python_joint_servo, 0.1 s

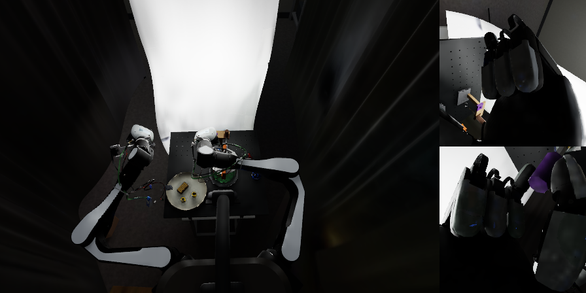R joints 5 -105 67 -57 -81 1, 450 54 209, 2 28 -96, -100 7 0, 22, tips 41 94 67, 43 50 76, 23 76 1, 39 72 -12, 53 71 -25. L joints -12 -39 54 53 51 44, 468 363 215, 0 0 -100, 100 1 0, 94, tips 28 -133 77, 31 -13 89, 15 -76 10, 31 -76 -4, 44 -76 -15. Camera -127 35 1157, 54 -3 -84, -4 -100 1
right.servo_j([0.096, -1.824, 1.169, -0.991, -1.418, 0.022])
right.gripper.move(0.022)
right.move_thumb(0.041, 0.094, 0.067)
right.move_index(0.043, 0.050, 0.076)
right.move_middle(0.023, 0.076, 0.001)
right.move_ring(0.039, 0.072, -0.012)
right.move_little(0.053, 0.071, -0.025)
left.servo_j([-0.203, -0.673, 0.949, 0.923, 0.886, 0.774])
left.gripper.move(0.094)
left.move_thumb(0.028, -0.133, 0.077)
left.move_index(0.031, -0.013, 0.089)
left.move_middle(0.015, -0.076, 0.010)
left.move_ring(0.031, -0.076, -0.004)
left.move_little(0.044, -0.076, -0.015)

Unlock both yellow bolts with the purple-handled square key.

right.servo_j([0.090, -1.815, 1.148, -1.000, -1.404, 0.016])
right.gripper.move(0.000)
